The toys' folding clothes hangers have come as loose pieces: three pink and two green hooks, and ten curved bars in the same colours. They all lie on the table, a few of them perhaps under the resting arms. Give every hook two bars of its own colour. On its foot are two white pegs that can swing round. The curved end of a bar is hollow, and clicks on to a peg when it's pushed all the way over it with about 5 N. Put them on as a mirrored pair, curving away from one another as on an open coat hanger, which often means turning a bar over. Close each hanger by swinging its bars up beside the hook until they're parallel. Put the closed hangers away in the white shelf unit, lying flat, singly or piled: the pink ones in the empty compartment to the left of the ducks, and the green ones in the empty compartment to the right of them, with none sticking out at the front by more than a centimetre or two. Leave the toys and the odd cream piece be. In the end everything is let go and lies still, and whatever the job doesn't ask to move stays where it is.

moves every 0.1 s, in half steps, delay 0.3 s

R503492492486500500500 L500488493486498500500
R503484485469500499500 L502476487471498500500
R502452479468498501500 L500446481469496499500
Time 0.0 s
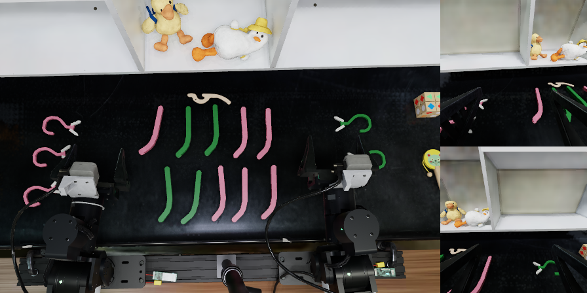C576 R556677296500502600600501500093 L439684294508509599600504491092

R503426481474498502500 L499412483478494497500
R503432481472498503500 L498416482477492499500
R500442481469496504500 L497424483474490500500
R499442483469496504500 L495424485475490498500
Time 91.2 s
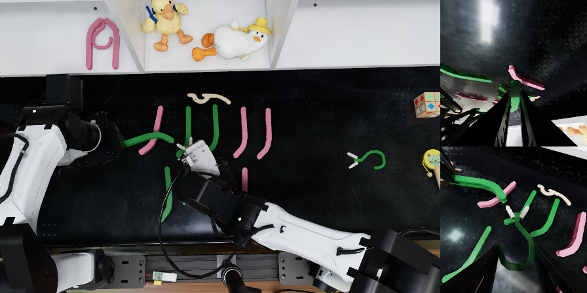C576 R487705287466572560587499550046 L445707300534593511468500595011

hold
hold
hold
hold
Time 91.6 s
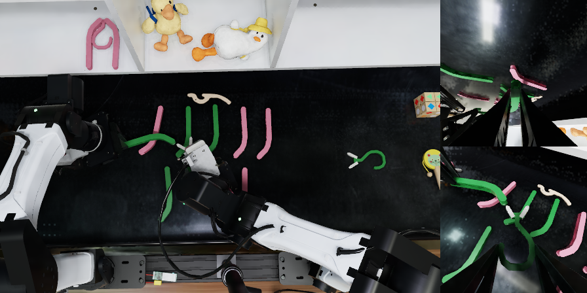C576 R487705287466572560587499550046 L446707300536593510470501595011

hold
L500502500
L500506500
L500504500
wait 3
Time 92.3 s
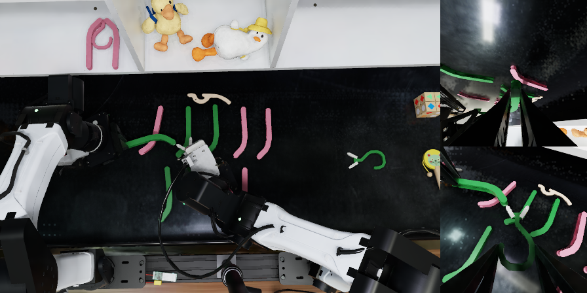C576 R487706287465572560587500550046 L446708300536593510470502596011

L507500500500504500490
L516500498500506500490
L524500497500510500490
L529498495500512500490
R488490500501498506490 L544494484498514492490
R474478500502496511490 L556492472495514482490
R463466502502492516490 L566488462495514475490
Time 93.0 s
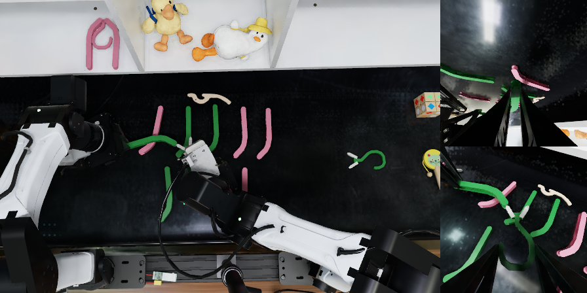C576 R487705287465572560587500550046 L448708299536593509472502596011

R456460502502492518490 L571484461494514472490
R453458503504492519490 L570480462494514472490
R453456505504492519490 L566478465496514473490
R453456505504492519490 L564478468497516472490
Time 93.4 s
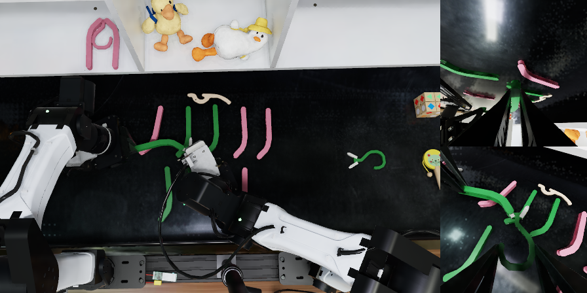C576 R487706287465572560586500550046 L451709297539592506475504597011

R463466505503494517490 L550482475499512480490
R471472505503496514490 L540484483500508486490
R478478505502498511490 L530484486500506488490
R478478505502498511490 L530484486500506488490
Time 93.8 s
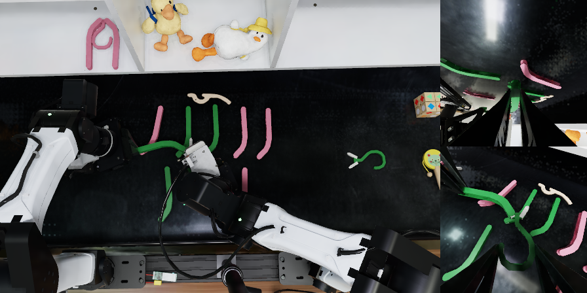C576 R487706287465572560586499551046 L452709297539592506474504597011

R481482504502498508490 L524486492501504491490
R485486505503498507490 L519488493502502494490
R489488505501500506490 L514488497504502498490
R493492503501500503490 L508490498504500501490
R496496502 L503490499502498504490
R498498503501502503490 L499492502504496505490
L501492503504498505490
L501492503504498505490
L501492503504498505490
L501490503504498505490
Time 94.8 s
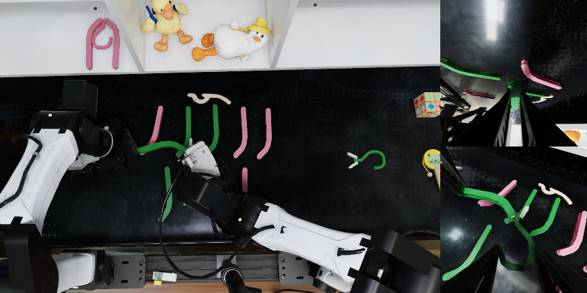C576 R487706286465572560586499551046 L452709296539592506474505596011

L501490503504498505490
L501490503504498505490
L499492502
L499496502
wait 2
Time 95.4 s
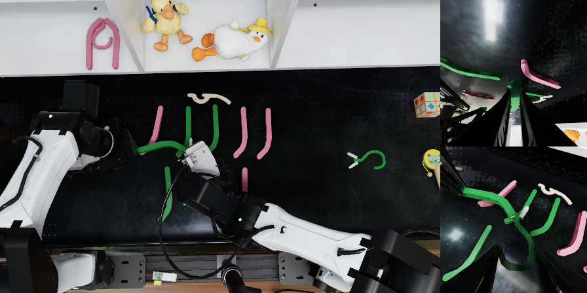C576 R487706287465572560586500550046 L452708296538592508473503596011

hold
R486488500501496506490 L521494490498506489490
R469474499501492510490 L542490480495514478490
R455462499501488517490 L561488469492520468490
R442450498502486523490 L577484462493524460490
R442452498503486521490 L577484462493524460490
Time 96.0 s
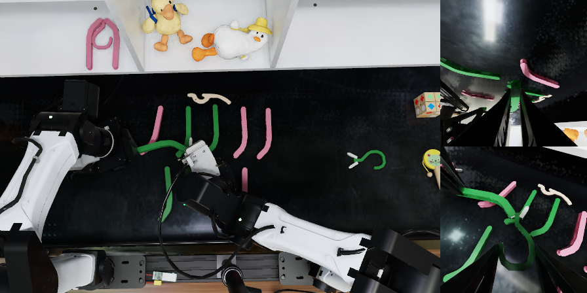C576 R487705287465572560587500550046 L452708296537592508473503596011

R443452499503486521490 L575484463493524460490
R443452499501486520490 L575484463492524461490
R456464498502488516490 L559488472494520470490
R465472499501490513490 L548490479495514475490
R474478500501492510490 L538494482496512481490
R474478500501494510490 L538494482496512481490
R479482498500494507490 L530496486498510484490
R484486499499496504490 L524496489498508489490
R488490500 L518498490497506491490
R493492500501498503490 L513500494499504494490
R496496499500498500490 L509500497499502497490
R500500500498500499490 L502502497498500499490
R503502499 L501502498500500500490
L501502498
L501504498
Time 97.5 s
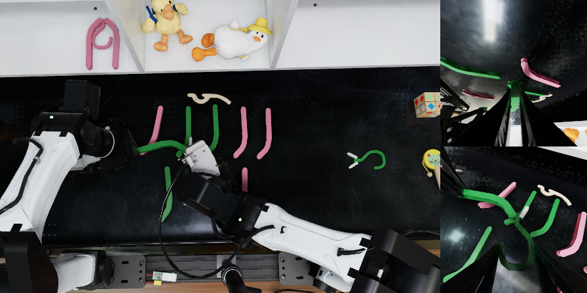C576 R487705287465571561587500550046 L453708296537592508473503596011

hold
hold
hold
hold
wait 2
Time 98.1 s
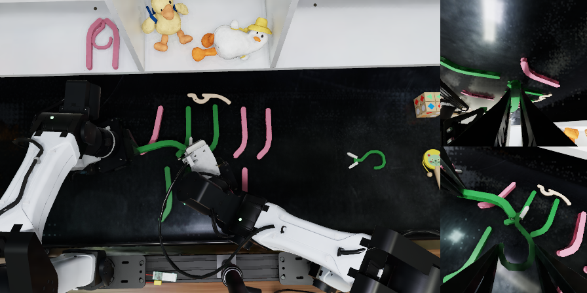C576 R487705287465572561587500550046 L453708296537592508472502596011

hold
L496490499500500500530
L492482497500500500530
L485464497500500500521
L480448501
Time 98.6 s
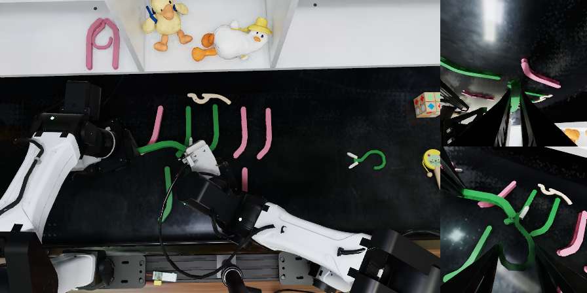C576 R487706287465572560587500550046 L453708296537592508472503596011

R530492505501502496490 L482452517527544503500
R557488509499504494490 L486462524548590507500
R576484512496504495490 L492476519558624510500
R580488509494504494490 L493480514564642511500
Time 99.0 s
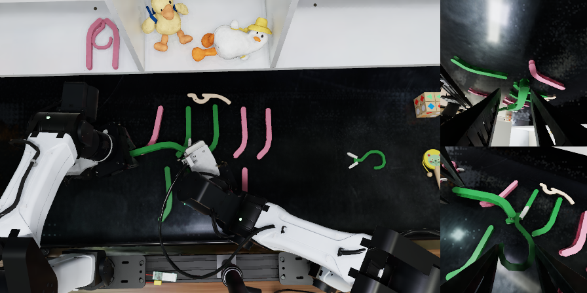C576 R487705286464572559586501551046 L452706293537593504474506596040

R579494507494502494490 L492480516568648513500
R577494503494500494490 L492480516569652512500
R577496503493498493490 L492480516571654513500
R575496502493498493490 L492480516571656513500
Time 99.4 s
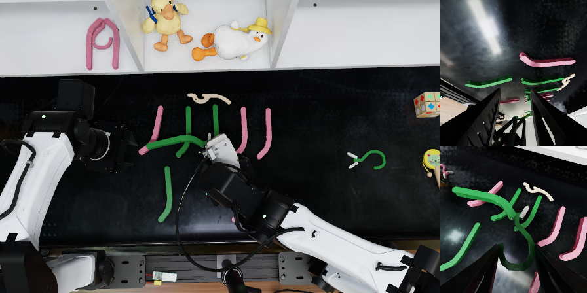C576 R499701289468574560589501546046 L451704294537593506529483594040

R574496503491496492490 L518488509553626514500
R574496501491496492490 L540496505536596514500
R571496501492494495490 L556508499522570517500
R567492503493494496490 L558520500517556518500
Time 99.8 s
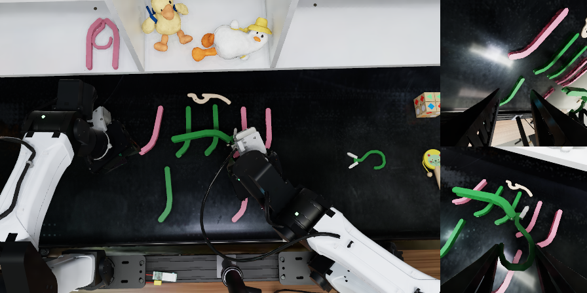C576 R513698291472576559591501542046 L452704294537593506583464543040

R563492503492492495490 L547528497510546521500
R558490502492492495490 L540536493505542522500
R548482507495492497490 L530536494502540523500
R537472513498492499490 L526532498503540521500
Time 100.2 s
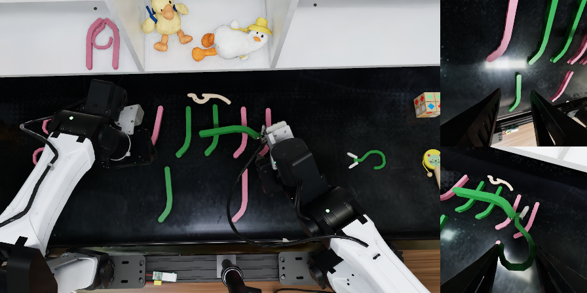C576 R528696292477579557592499538046 L462705293532594504594467503040

R528470516500492500490 L518526505506540520500
R523474513500492500490 L517518511508542520500
R518476512498494499490 L515510517510544518500
R514480512497496498490 L515506522511544519500
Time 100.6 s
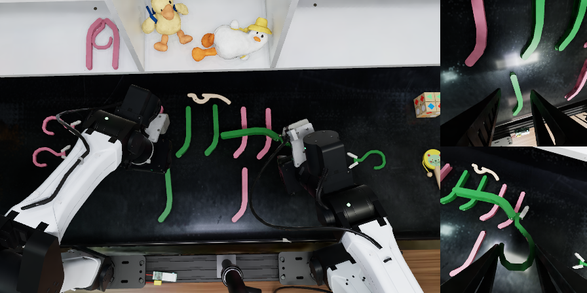C576 R538697291481583552593499536046 L468711290523597498596477483040

R511482512497496498490 L513504520511544519500
R511484512497498498490 L510504518508544520500
R511486512496500499490 L508504520508544520500
R511486512494500498490 L508504520508546520500
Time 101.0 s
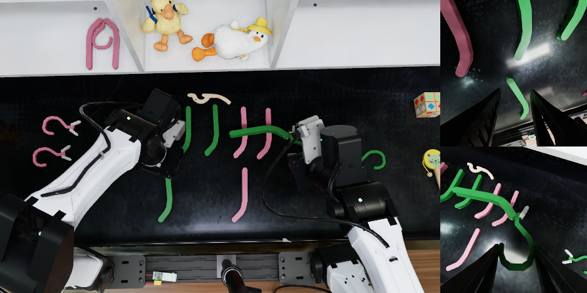C576 R543695292482584551593498536046 L471715289513599496592486463040

R511486512 L507504519506538516500
R511486512 L506504520505528511500
R505486511 L504500519504518508500
R499488509 L503498517504512505500
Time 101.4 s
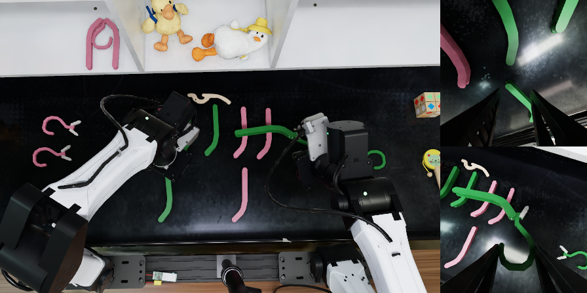C576 R545694292484586548594498535046 L473717290504600497583495445040

R496490509 L505494518503508502500
R496490509 L505494518503506502500
R496490509 L506494516
R497492508 L506494516
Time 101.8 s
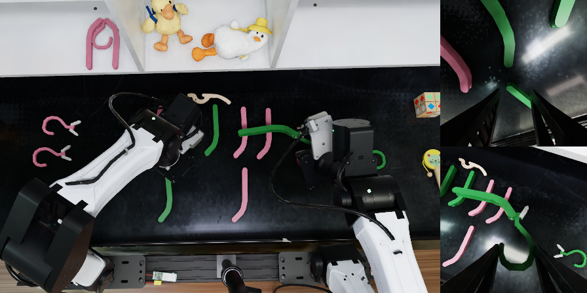C576 R547693292484587548594498535046 L472718290500600497579498438040

R499496504 L504496512
L501498506
hold
hold
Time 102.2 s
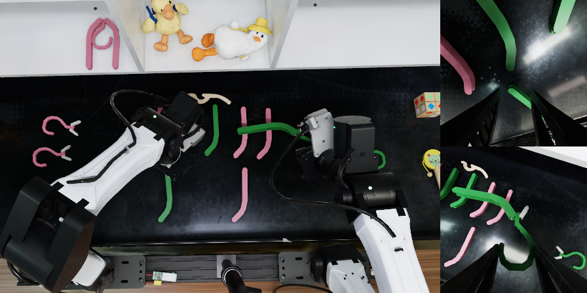C576 R546692294483586548593498536046 L473717292500600499578500437040

hold
L504462501509490494540
L509424501517482489540
L514388507527474484531
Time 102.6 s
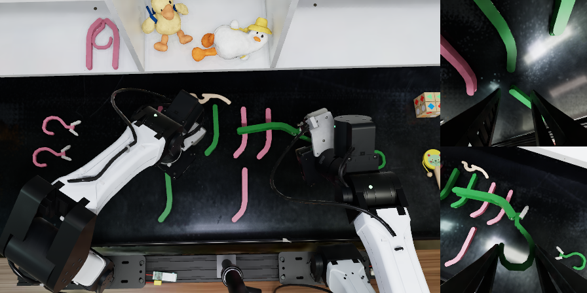C576 R546692294483586548593498536046 L473717292499600499577500436040

L521370516535470480513
L517378514533466479506
L512392508530464479500
L508412505529464481500
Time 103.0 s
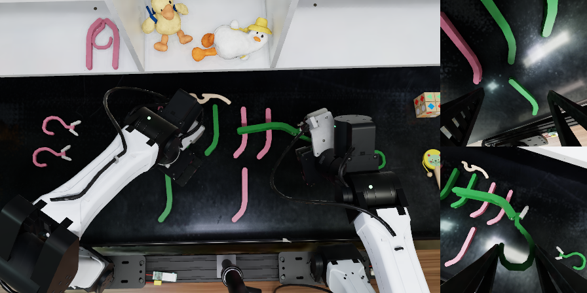C576 R546692294483586548593498536046 L474707292502600506580501441089

L504426505529462481500
L502442504527466484500
L500450507524470485500
L498468506517478489500
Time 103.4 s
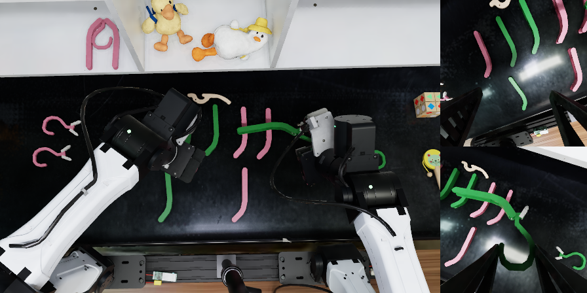C576 R546692294483586548593498536046 L476692293509598520587502451091

L495482504510484492500
L496490502506490494500
L497492501506492494500
L497492501506494494500
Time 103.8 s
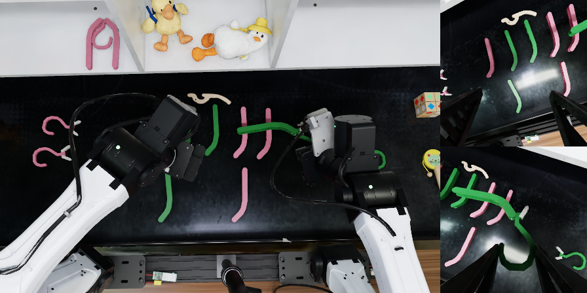C576 R546692294483586548593498536046 L477685293511594532593502463091

L498492499505494496500
L495496497
L495504497
L495506497
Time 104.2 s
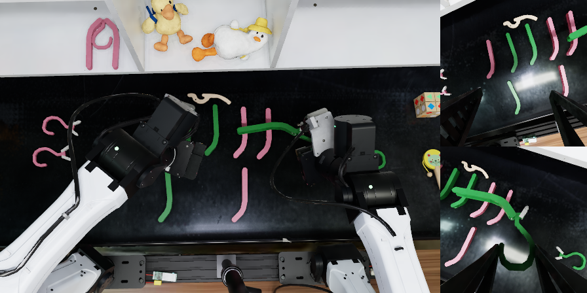C576 R546692294483586548593498536046 L477684294512593534594501465091

L498506496
L498504499
hold
hold
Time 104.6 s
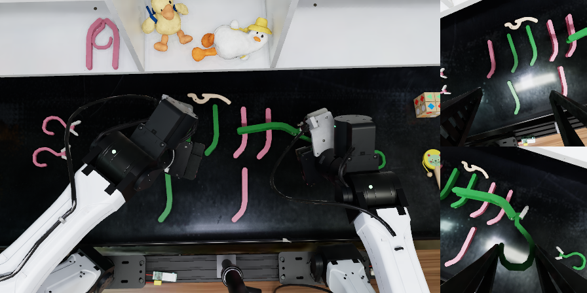C576 R546692294483586548593498536046 L477683294512593535594501467091

hold
L503520517501496498460
L505542532503492499460
L504560541499488502470
L498574544495486504488
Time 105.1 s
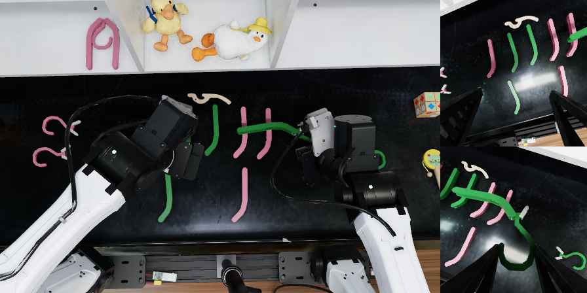C576 R546692294483586548593498536046 L477684294512593536594500467081

L493578548494484506494
L493576548497482505500
L494572546497482505500
L492570541497482505500
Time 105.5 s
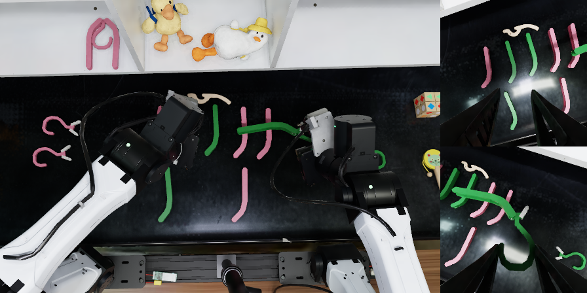C576 R546692294483586548593498536046 L480691301513591539596499471041

L489562536497482505500
L487556530495482504500
L488548526496482502500
L489544524498480503500
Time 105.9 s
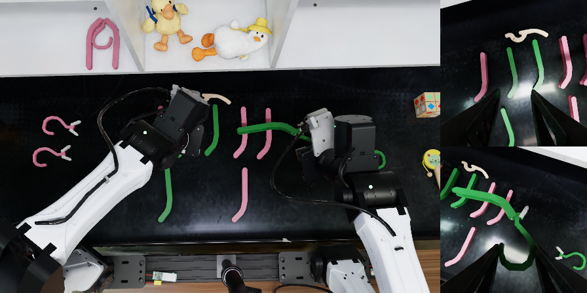C576 R546692294483586548593498536046 L481701308510590541597500478041

L488540518498480503500
L487538516498480503500
L488532514498482503500
L490532512498482503500
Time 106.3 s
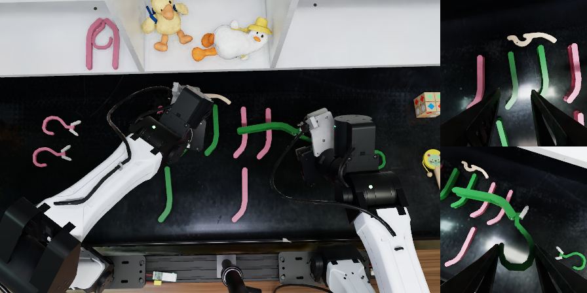C576 R546692294483586548593498536046 L481706312507590543599500485041

L491530511498482503500
L492530512498482503500
L493528510498484503500
L495528511499488502500
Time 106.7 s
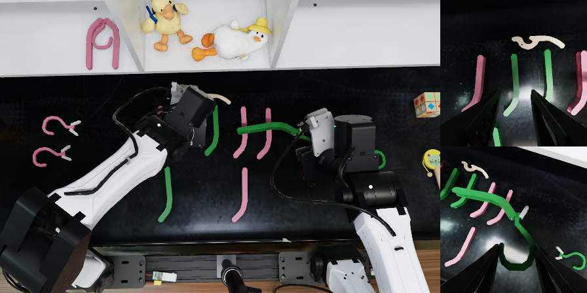C576 R546692294483586548593498536046 L481709314503590544600500493041

L498520511499492502500
L497518505
L494516501
L496516502
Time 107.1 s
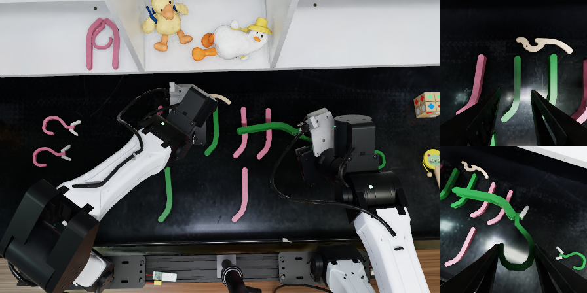C576 R546692294483586548593498536046 L480712315501589545600499499041

L496514502
L496514502
L496510502
L498504503
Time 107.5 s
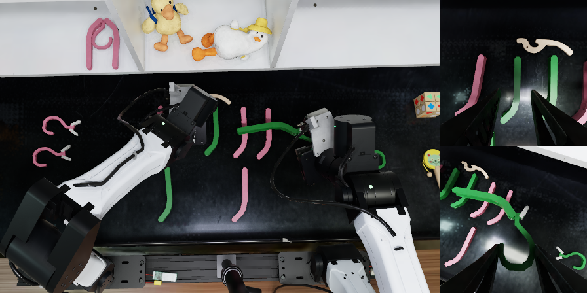C576 R546692294483586548593498536046 L480712316500589545600500501041

hold
hold
L502496504
L502496504
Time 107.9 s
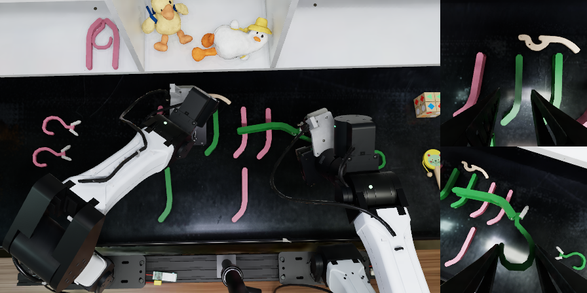C576 R546692294483586548593498536046 L480714315499590543600501501041

L502496504
L502496504
L503496502
L502496501
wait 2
L501510506
L501522510
L502530511
L499530509
L498526506
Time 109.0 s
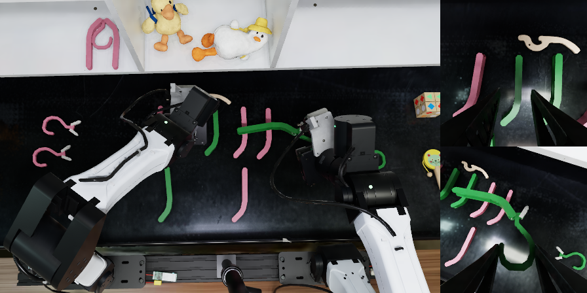C576 R546692294483586548593498536046 L480715316499590544600501501041

L497524505
L496518502
L495518504
L497518505
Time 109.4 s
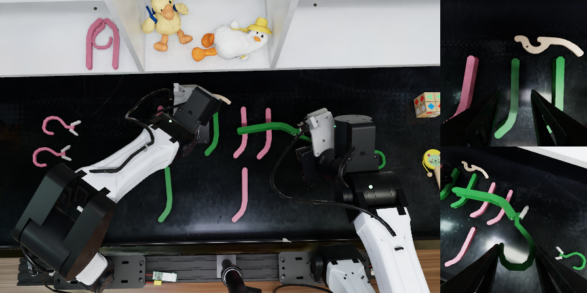C576 R546692294483586548593498536046 L481718318499590544600501501041

L498522506
L497522505
L497516505
L495508504
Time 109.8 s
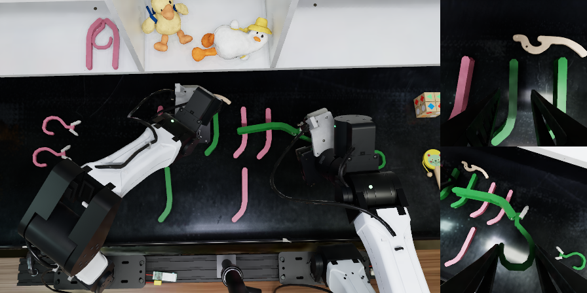C576 R546692294483586548593498536046 L482720318499590544600501501041

L495504504
L495504504
L495504504
L495504504
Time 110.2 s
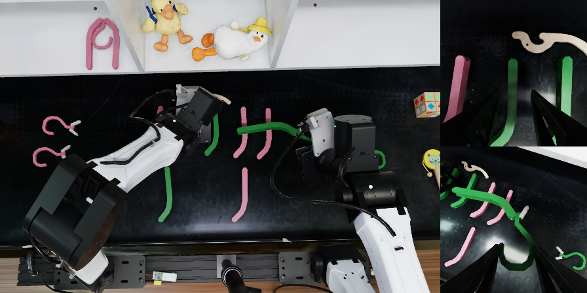C576 R546692294483586548593498536046 L482722318499590543600501501041

L496504499
L497504498
L498504496
L498504496
L498506496
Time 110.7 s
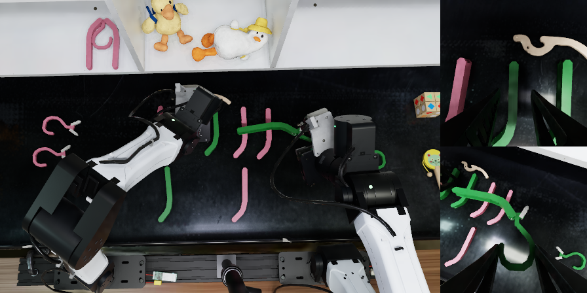C576 R546692294483586548593498536046 L482722319499590544600501502041

L498506496
L499506494
L499504494
L499504494499500502460
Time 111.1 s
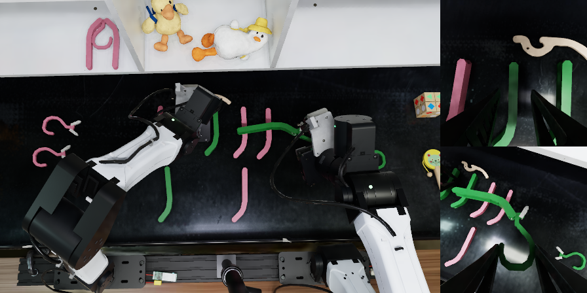C576 R546692294483586547593498536046 L482722320499590544600501501041

L499504494499500502460
L499504494499500502485
L499504494500500500490
L499504494500500500490
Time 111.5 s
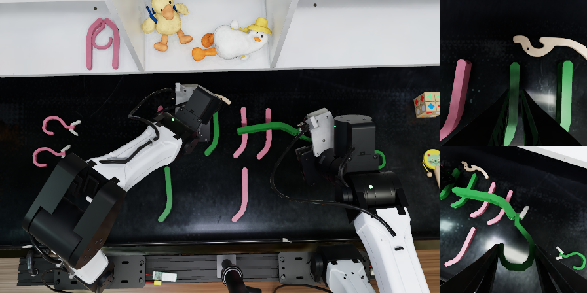C576 R546692294483586547593498536046 L482722320499590544600501501013

L499504494499500502490
L499504494
L499504494
L499480494
